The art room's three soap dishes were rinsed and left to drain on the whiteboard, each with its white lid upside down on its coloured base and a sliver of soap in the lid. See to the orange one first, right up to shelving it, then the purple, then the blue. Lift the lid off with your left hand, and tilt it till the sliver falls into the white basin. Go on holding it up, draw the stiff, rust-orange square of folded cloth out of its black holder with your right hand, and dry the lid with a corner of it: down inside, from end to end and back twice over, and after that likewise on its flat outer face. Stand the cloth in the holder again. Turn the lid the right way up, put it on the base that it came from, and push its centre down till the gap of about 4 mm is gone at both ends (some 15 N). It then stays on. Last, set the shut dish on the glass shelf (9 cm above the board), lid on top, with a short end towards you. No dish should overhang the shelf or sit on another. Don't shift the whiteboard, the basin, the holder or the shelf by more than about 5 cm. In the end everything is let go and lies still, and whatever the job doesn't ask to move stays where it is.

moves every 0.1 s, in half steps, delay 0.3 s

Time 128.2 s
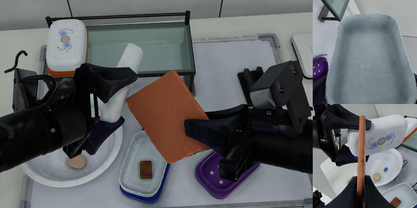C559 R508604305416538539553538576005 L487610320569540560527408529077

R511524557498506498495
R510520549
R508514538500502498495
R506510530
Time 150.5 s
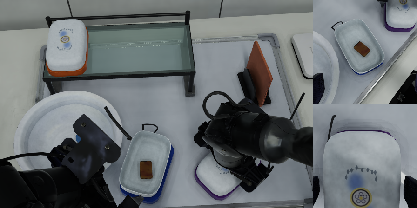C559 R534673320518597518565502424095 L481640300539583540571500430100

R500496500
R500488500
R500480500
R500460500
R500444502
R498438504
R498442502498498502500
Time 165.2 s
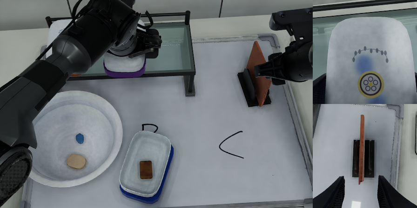C559 R556645356491587549599501517035 L480647374499587548600501500083

L493528524
L497520524
L497508522506498498500
L497504518506498498500
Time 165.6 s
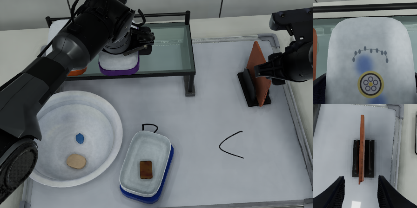C559 R556645356491587549599501517035 L478653377497588547600501504083

L497502514
L497502512
L496502510
L496502510
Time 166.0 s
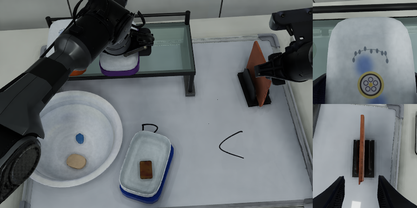C559 R556645356491587549599501517035 L478654378498588548600500504083

L496502510
L496502508
L496502506
L498500506
L498500504
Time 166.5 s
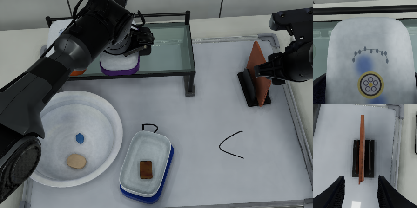C559 R556645356491587549599501517035 L478654379498587549600500504083

hold
hold
hold
L500500500500500500515
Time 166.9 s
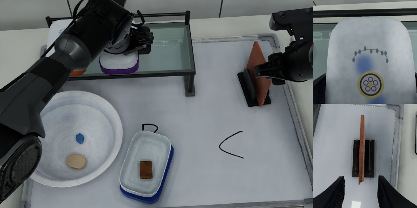C559 R556645356491587549599501517035 L478654380498587549600500505083

L500500500500500502515
L500500500500500502509
hold
L502498496
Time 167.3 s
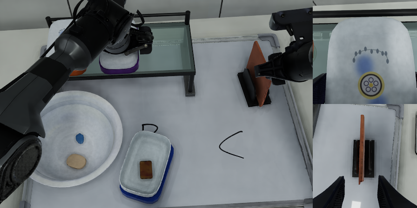C559 R556645356491587549599501517035 L477654380497587549600500505097

L502500496
L502490492
L501480488
L499456480
L499434472
L504420464500502498500
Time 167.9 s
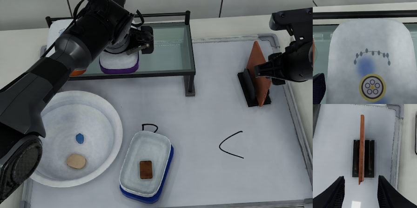C559 R556645356491587549599501517035 L477654380497587549600501505097

L508418458500506496500
L511438446501516486500
L513460437501526480500
L516488423503534472500
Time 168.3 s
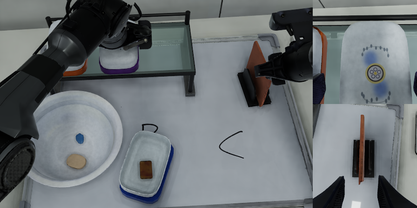C559 R556645356491587549599501517035 L476644376496587550600501506097

L518498419508538466500
L518504413518536465500
L523506407524534463500
L527512401534526470500
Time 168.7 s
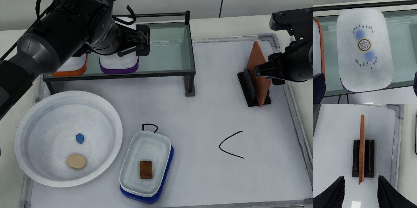C559 R556645356491587549599501517035 L478640364515586549599488490097

L527516397539520476500
R498498500500502500500 L527522391545512486500
L530528385548510494500
L528528387542502502500
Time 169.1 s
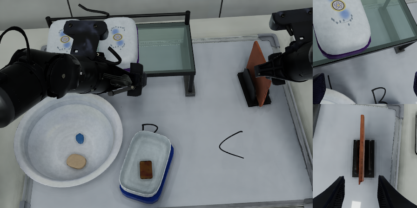C559 R556645356491587549599501517035 L481644347538574555592474471098

L519528393536496506500
L509526406523490513500
L500528416515484515500
L498528428507484518500
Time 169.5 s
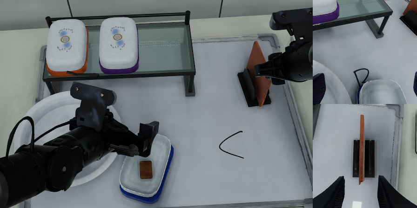C559 R556645356491587549599501516035 L488650327542560568590481460098

L495532434499482520500
L493538442495484522500
L491542445493484522500
L492530462493488516500
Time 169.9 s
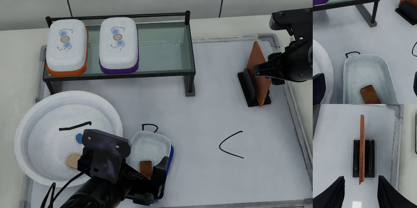C559 R556645356491587549599501516035 L490654314533558574593490466098

L493522472495490512500
L495514486498494508500
L494508492500496506500
L496504498
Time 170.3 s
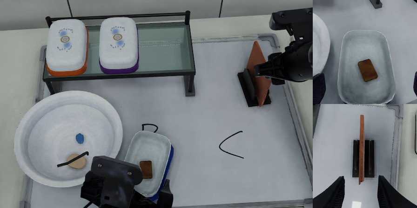C559 R556645356491587549599501516035 L490659307523564573596497472098

L496504498
L496504498
L496504498
L496504500
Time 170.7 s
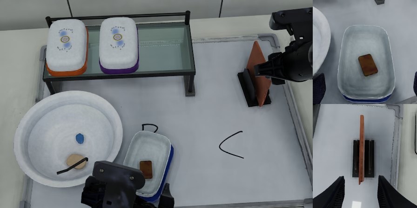C559 R556645356491587549599501516035 L490659306522564573596498473098

L496502500
hold
hold
hold
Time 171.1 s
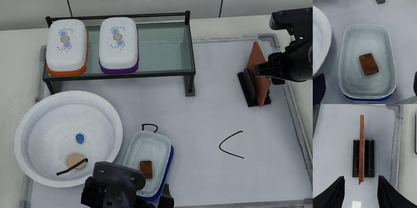C559 R556645356491587549599501516035 L489660306521564574596499474098

hold
L500510504500500502494
L502518508500500504494
L503536518499500510500
L505546528499498510500
L506548532499498510500
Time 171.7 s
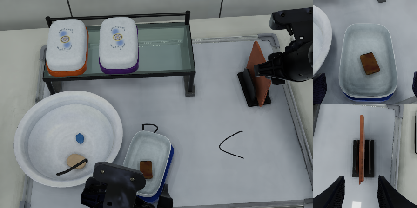C559 R556645356491587549599501516035 L489661306519565573596501474092

L506544530500498508500
L505528520
L505516514
L504504508
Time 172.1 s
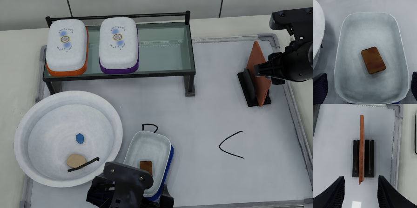C559 R556645356491587549599501516035 L489669309514567573596508474092

L504500508
L504498506500498498491
L504498506500498498491
L502500504500498498482
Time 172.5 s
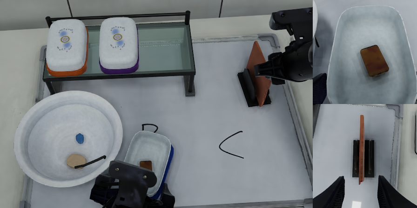C559 R556645356491587549599501516035 L489671310513567573596509474092

L500500504500498500482
L500500504500498500482
L498500504500500500482
L498500502500500500491
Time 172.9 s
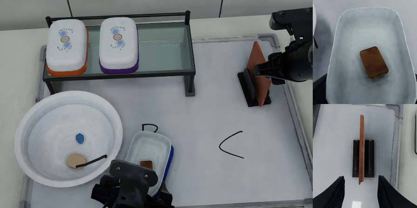C559 R556645356491587549599501516035 L490671311513567573596509474078

L498500500500500500491
L500500500500500500491
hold
hold
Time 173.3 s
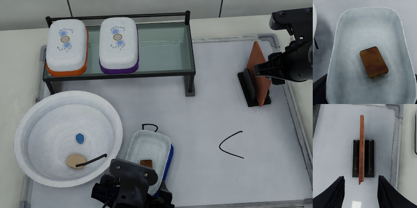C559 R556645356491587549599501516035 L490671311513567573596509475078

hold
L504502500500502496490
L508502500500504494490
L514504501501506490490
L518506499501510488490
L528508499499508490490
L536508502498508494490
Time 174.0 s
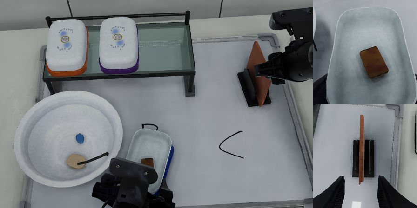C559 R556645356491587549599501516035 L491671312516565574596506474078

L530506500498504496490
L532506500
L530506498
L530506500
